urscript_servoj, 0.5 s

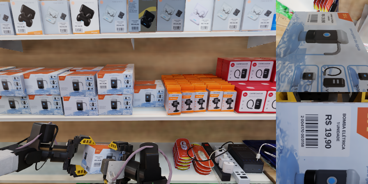R joints 12 40 25 8 -46 -71, 228 -60 168, 52 85 -7, 38 -16 91, 93. L joints -18 61 47 -13 51 -89, 248 14 175, 29 -91 -28, 41 -14 90, 80. Camera -321 -173 577, 96 1 -26, 1 -100 0
servoj([0.2050, 0.6926, 0.4344, 0.1483, -0.8063, -1.2314]) # right
rq_move(2) # right
servoj([-0.3180, 1.0623, 0.8180, -0.2182, 0.8977, -1.5564]) # left
rq_move(37) # left

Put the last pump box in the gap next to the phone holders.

servoj([0.2050, 0.6926, 0.4354, 0.1482, -0.8057, -1.2315]) # right
rq_move(114) # right
servoj([-0.3181, 1.0626, 0.8186, -0.2211, 0.8978, -1.5555]) # left
rq_move(145) # left
